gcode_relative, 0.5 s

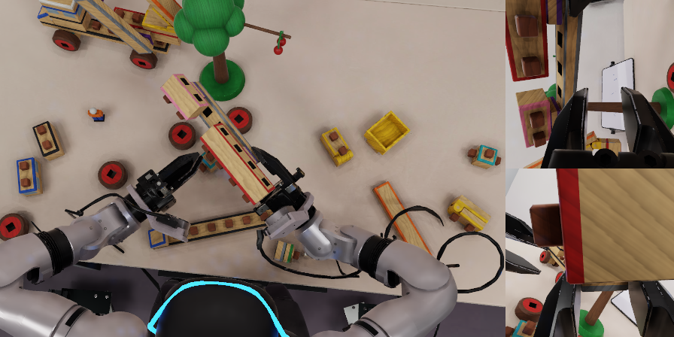R 294 -6 171, 58 74 35, 53 -66 53, 31. L 296 81 136, 69 -72 2, 2 -1 -100, 26. Camera 75 -31 917, 27 2 -96, 9 -100 0

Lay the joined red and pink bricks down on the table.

T1 G91 G1 X-4.0 Y12.0 Z-24.7 A10.0 B15.2 C3.4 S0.0
T2 G91 G1 X0.0 Y0.0 Z0.0 A0.0 B0.0 C0.0 S25.6
